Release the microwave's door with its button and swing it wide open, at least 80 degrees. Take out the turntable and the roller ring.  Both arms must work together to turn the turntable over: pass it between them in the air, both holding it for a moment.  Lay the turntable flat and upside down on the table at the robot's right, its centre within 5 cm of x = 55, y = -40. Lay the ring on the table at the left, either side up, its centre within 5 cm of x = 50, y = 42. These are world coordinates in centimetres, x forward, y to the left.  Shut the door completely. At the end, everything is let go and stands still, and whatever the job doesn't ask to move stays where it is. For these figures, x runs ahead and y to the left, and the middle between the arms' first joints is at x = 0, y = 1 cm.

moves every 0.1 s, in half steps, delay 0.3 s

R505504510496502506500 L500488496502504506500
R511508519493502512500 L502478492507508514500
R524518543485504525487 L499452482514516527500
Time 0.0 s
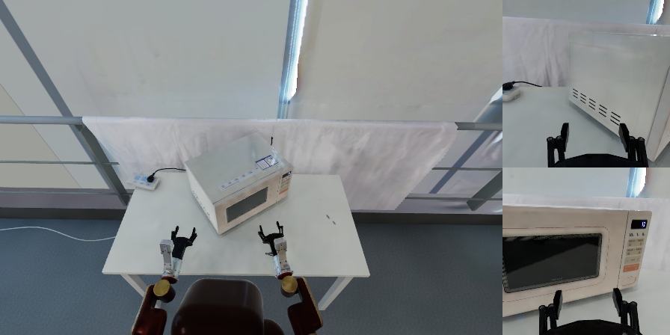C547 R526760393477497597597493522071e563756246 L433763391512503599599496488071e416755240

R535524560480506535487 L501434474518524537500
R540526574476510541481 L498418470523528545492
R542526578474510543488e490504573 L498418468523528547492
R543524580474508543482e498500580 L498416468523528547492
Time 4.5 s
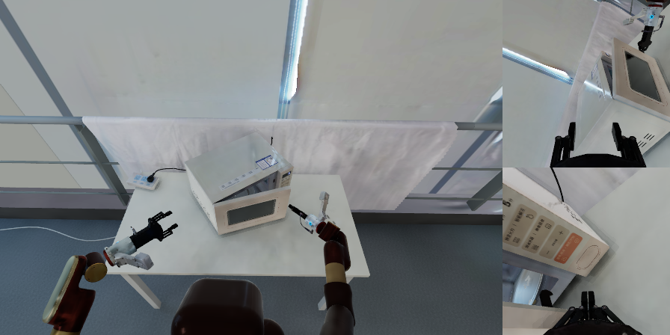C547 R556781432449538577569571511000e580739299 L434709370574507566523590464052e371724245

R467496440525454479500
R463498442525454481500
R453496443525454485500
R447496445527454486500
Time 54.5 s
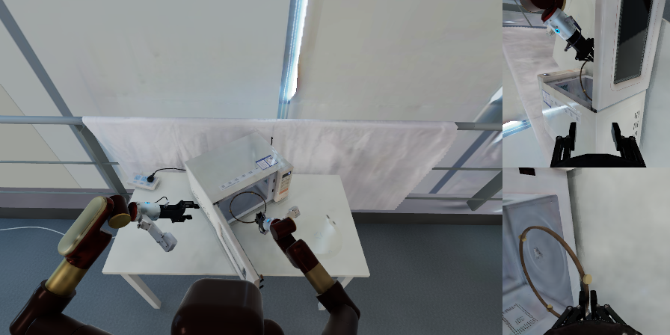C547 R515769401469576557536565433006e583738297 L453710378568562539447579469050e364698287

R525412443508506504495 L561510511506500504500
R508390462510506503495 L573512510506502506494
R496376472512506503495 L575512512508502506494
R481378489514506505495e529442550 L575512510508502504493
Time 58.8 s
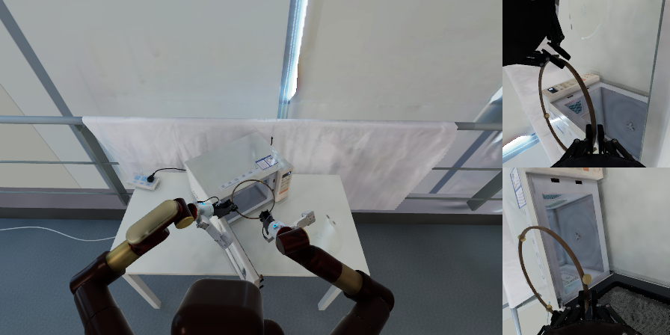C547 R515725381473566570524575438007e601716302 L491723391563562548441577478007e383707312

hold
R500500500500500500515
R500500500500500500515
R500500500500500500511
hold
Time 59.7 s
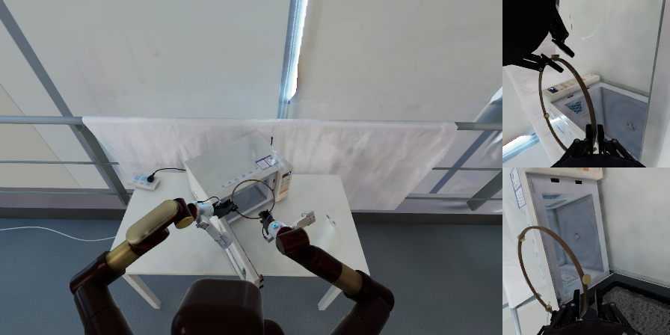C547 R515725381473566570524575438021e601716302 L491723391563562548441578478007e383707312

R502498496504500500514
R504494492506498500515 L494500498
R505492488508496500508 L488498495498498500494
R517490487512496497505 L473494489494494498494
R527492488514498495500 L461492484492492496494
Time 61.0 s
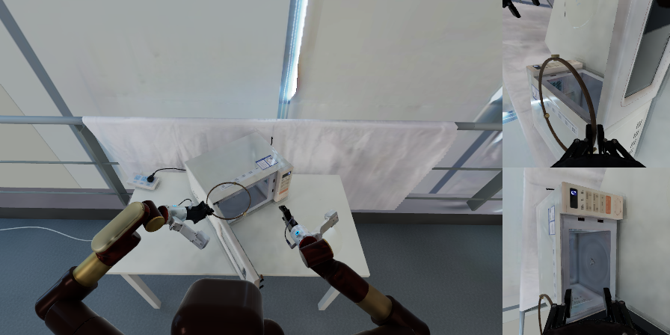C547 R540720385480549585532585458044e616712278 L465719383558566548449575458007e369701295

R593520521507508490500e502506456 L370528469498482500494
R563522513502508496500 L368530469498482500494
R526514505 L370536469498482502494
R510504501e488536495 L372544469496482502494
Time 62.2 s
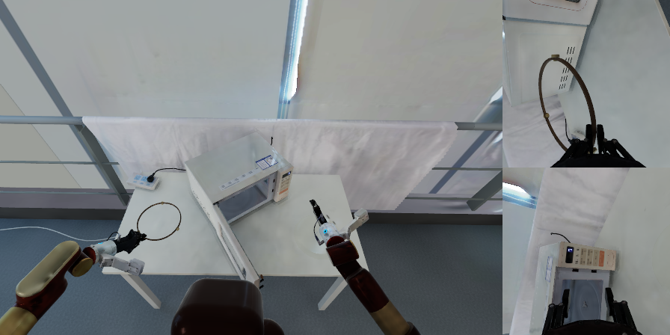C547 R570723393492541591538585465049e617716262 L397746369541566564466576444007e360673248

Re482534499 L449636481496490500494
L453630481496492500494
L465604486496494500494
L473586489496494500494
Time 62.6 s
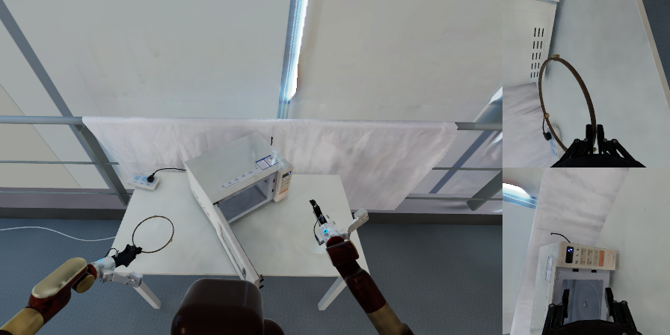C547 R570723393492541591538585465049e614721262 L386772367536565566471576441007e359677254

Re486524501 L488556495
Re482528501 L498542494
L500526498
L502518498
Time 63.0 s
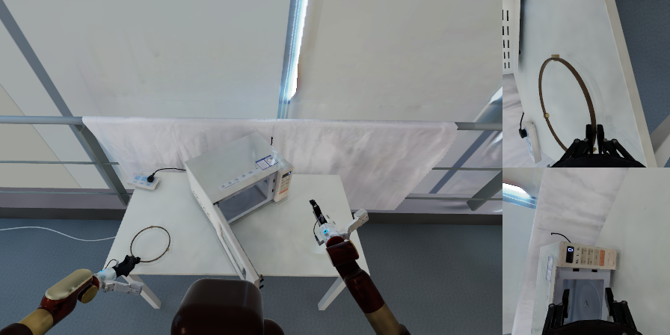C547 R570724393492541591538586465049e613724262 L379791365533566567473575439007e358685260

L502510498
Re494508500 L504506500
Re494508500 L504504498
L504502498
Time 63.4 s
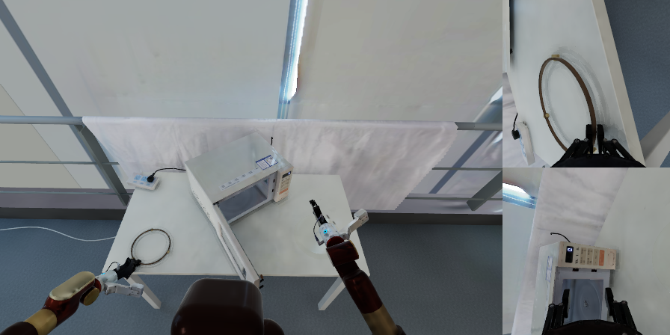C547 R570724393492541591537586465049e611727262 L379795365533567567473574439007e358688262

L504502498
L504502498
L502502498
L502502498
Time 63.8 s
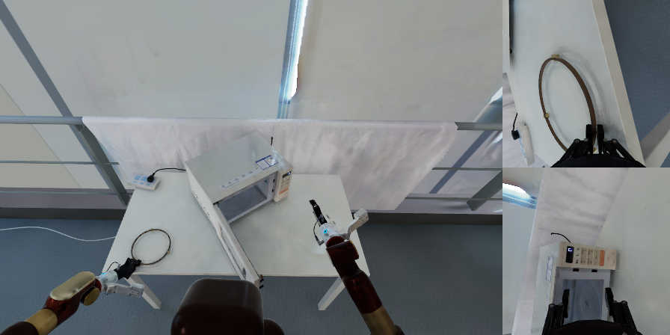C547 R570723393492541591537586465049e610728262 L379795365533567567474574439007e358688262

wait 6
L502500500500500500507
L502498502
L502496502500500500514
L500492502500500500506
L496486494500500500506
L491484486
L499466482
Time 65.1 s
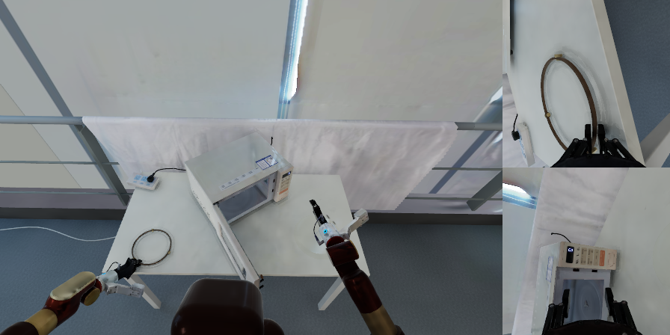C547 R570723393492541591537586465049e610728262 L379795365533566567474575439012e358687262

L511452477
L543432480500502498500
L569418486502504494500
L608422490503512486500
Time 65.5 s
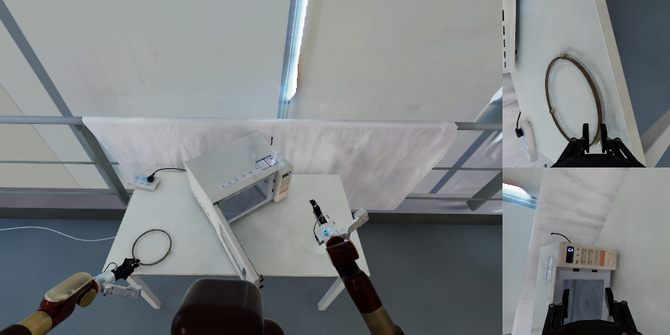C547 R570723393492541591537586465049e610728262 L379790362533567567474574439015e358683259

L625436487501516482500
L637442486501516478496
L638442488503516478500
L639444486503518478495
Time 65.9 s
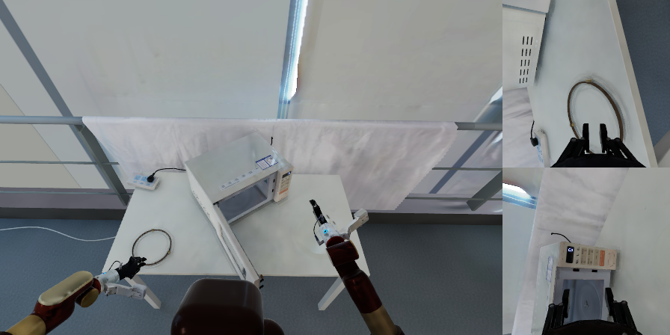C547 R570723393492541591537586465049e610728262 L395776358541564565476576440015e359674253

L639442486503518476500
L639442486503518476500
L639444486501518478500
L639444486501518478500
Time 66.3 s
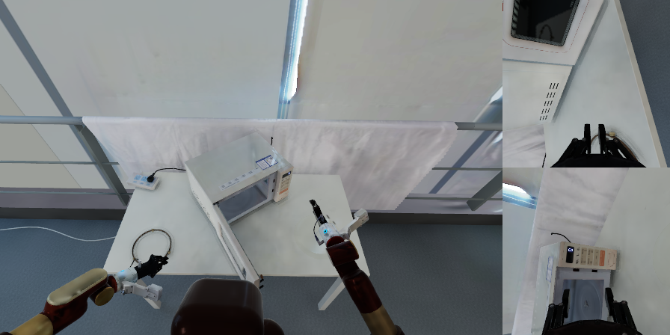C547 R570723393492541591537586465049e610728262 L422765355557556560482580443010e359675253

L639442484503518478500
L637442484503518476500
L637442484503518476500
L631444487503518478500
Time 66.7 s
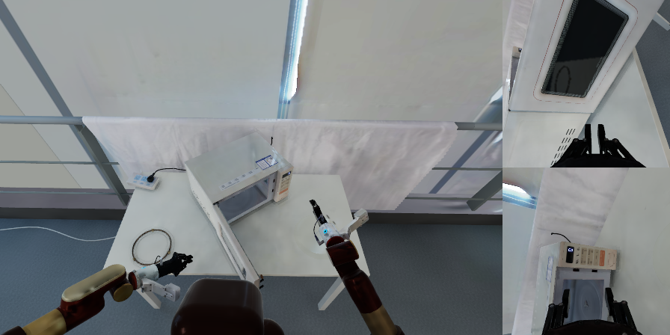C547 R570723393492541591537586465049e610728262 L450755352572545552488583445009e359681258

L627446485503518480500
L592460491501512486490
L560472493501508490490e513554523
L526486499502504496500e508534506
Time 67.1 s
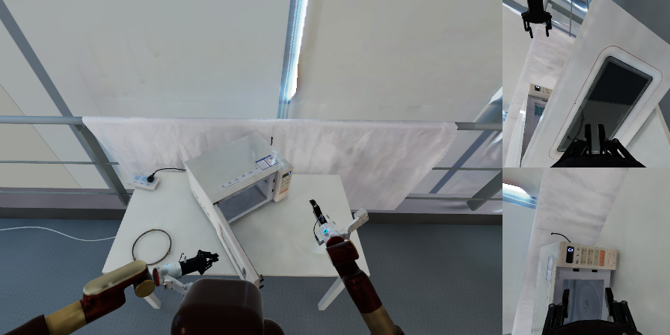C547 R570723393492541591537586465049e610728262 L477744349585532543495585447009e359694267

L508496500
hold
hold
hold
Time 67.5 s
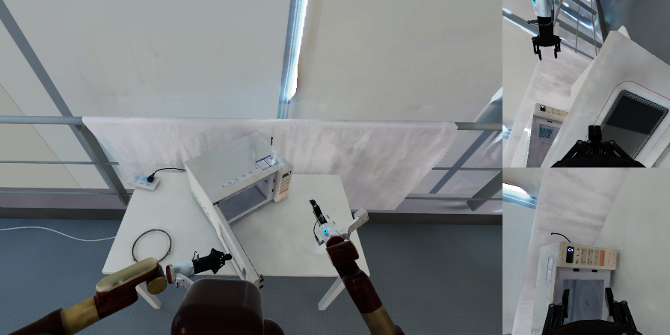C547 R570723393492541591537586465049e610728262 L488739347589526539498585448000e361703272

L502500504
L506500504
L512500507
L517498511500498500500
L521498513
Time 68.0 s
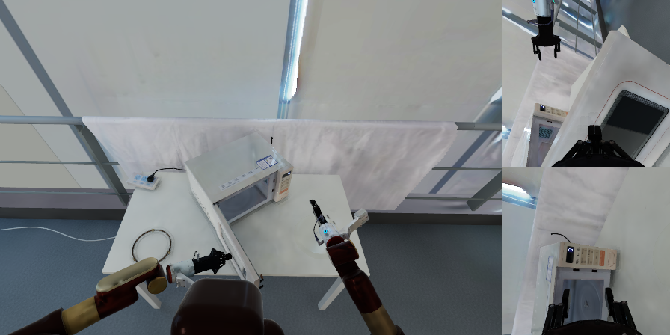C547 R570723393492541591537586465049e610728262 L488739348588526539498585448000e361704273

L523498513
L531500516500494500500
L537500518500490500500
L549496519500488498500
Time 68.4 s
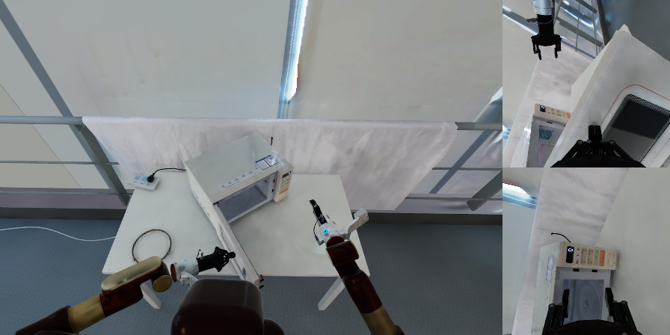C547 R570723393492541591537586465049e610728262 L492739350588526539498585448000e363708276

L556496527502486498500
L564496532502484498500
L566498540500480500500
L565498546500480500500
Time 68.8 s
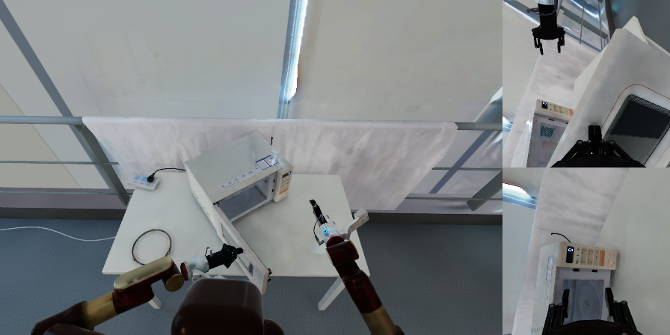C547 R570723393492541591537586465049e610728262 L500740355584526547502585448000e369716282

L563498547500482498500
L557500555500480500500e585552547
L553498559500480500500e587544545
L550498563498480498500
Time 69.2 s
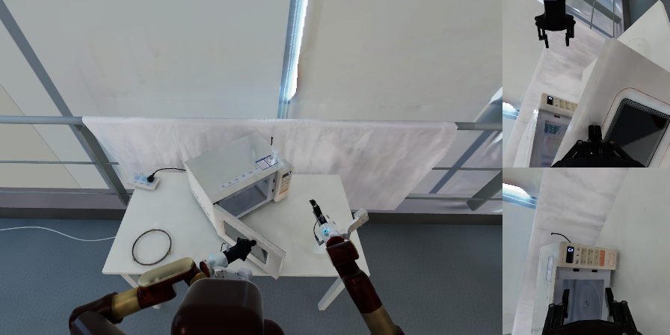C547 R570723393492541591537586465049e610728262 L512739364577526559510585449000e382729293

L544500568500480500500
L538500572502480500500
L534500574500480500500
L526502575500480502500
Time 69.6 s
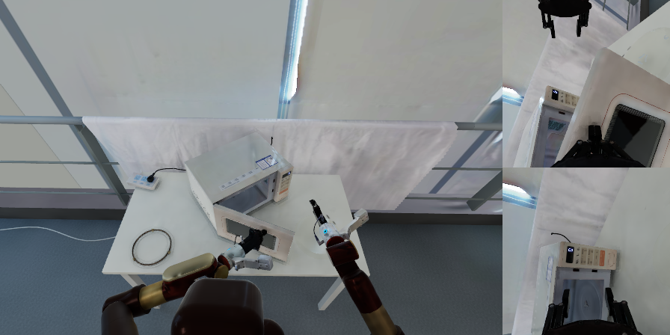C547 R570723393492541591537586465049e610728262 L523739376567526569518585450000e399737302

L522498573502480500500
L516498573500480500500
L512500571500480500500
L506496570502480500500
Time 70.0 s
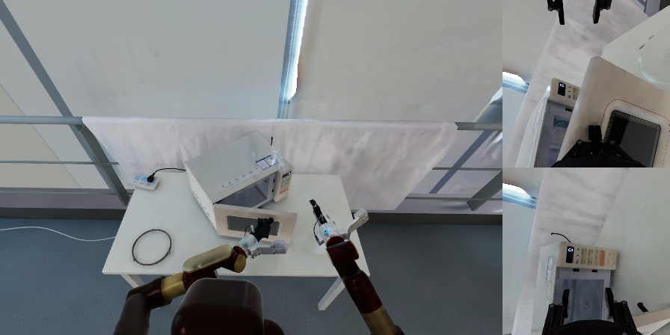C547 R570723393492541591537586465049e610728262 L529739390557526578525585454000e414739309

L502500566500482502500
L499498562500482502500
L497496558502484500500
L497498550500486500500
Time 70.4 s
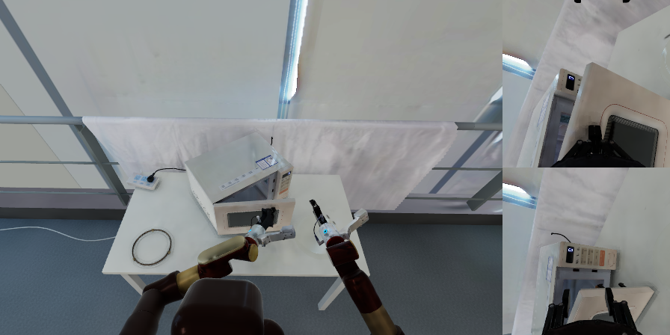C547 R570723393492541591537586465049e610728262 L532740403546526585531585457000e426738312

L493500548500486500500
L493496546500486500500
L490498543500488500500
L490496541502490500500
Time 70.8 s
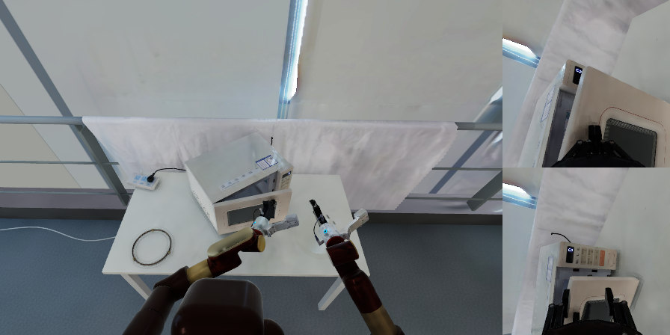C547 R570723393492541591537586465049e610728262 L532740414537526589535585461000e435736315

L490498539502490500500
L494498528500492500500
L495496520500494500500e509482514
L497496510e501486512
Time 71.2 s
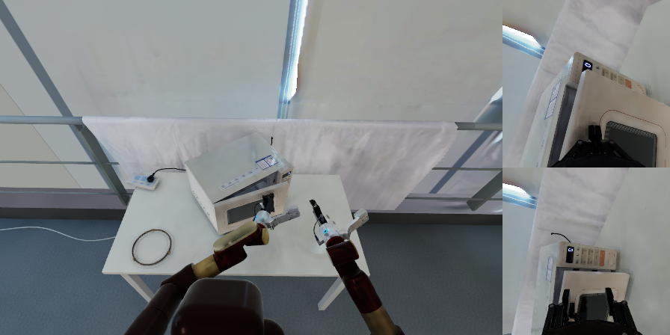C547 R570723393492541591537586465049e610728262 L531740422530526592538585464000e441734316

L498496504
hold
L496500502
L496500502
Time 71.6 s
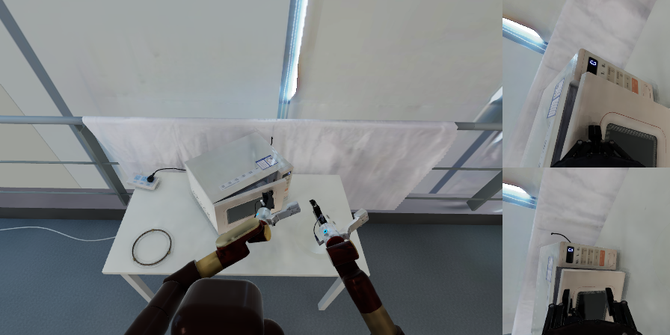C547 R570723393492541591537586465049e610728262 L530739425527526593539585465000e443732318

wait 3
L496498504
L496500508
L493500512
L489500515
L487498517
L487500519e489484515
L489500519e489482515
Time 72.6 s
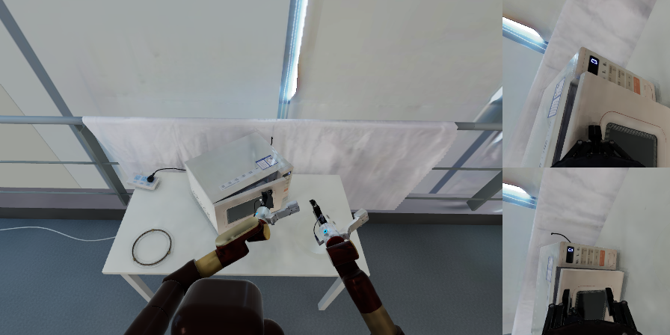C547 R570723393492541591537586465049e610728262 L529739426527526593539585465000e442731318

L491496515
L487498515
L483498517
L481500519
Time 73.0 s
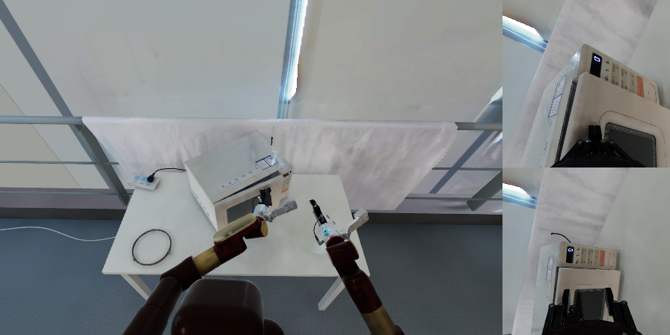C547 R570723393492541591537586465049e610728262 L528739429527526593539585464000e441729320

L479500521
L477500521e489486511
L475498519e489484513
L473498520502496504500
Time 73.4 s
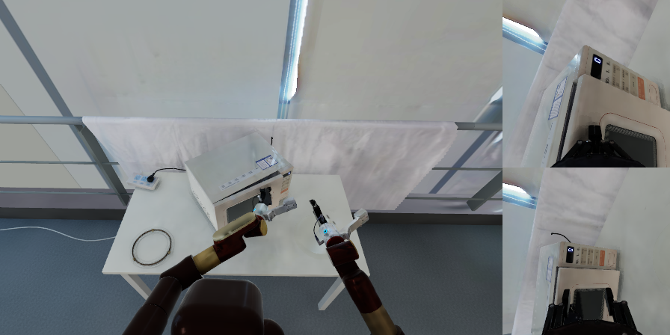C547 R570723393492541591537586465049e610728262 L528739430529526592539585464000e440728321

L473498520502494502500
L473498520502494502500
L473498520502494502500
L473498520502494502500
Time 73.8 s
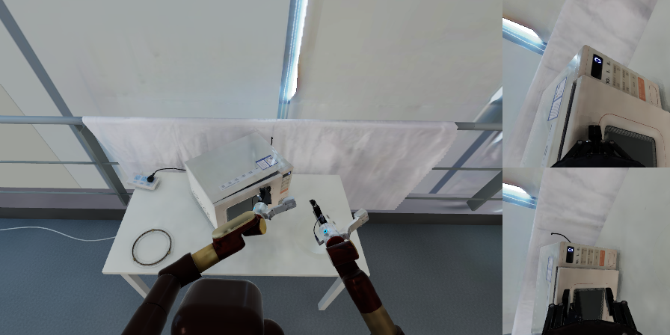C547 R570723393492541591537586465049e610728262 L528739431529526592539585463000e439727322

L473498520
L473498518e489486511
L475498517e489484511
L473498518502496504500
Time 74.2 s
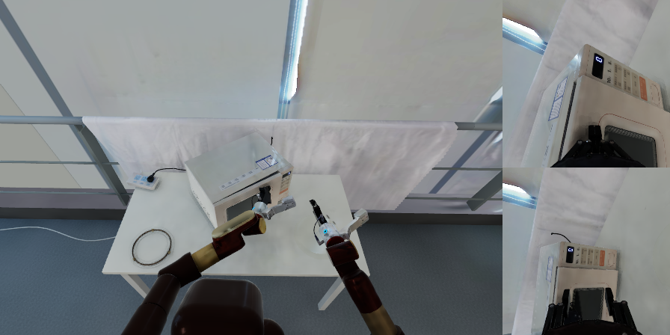C547 R570723393492541591537586465049e610728262 L528739432529526592539585464000e439726322

L475498517
L475498517
L477498517
L477498515
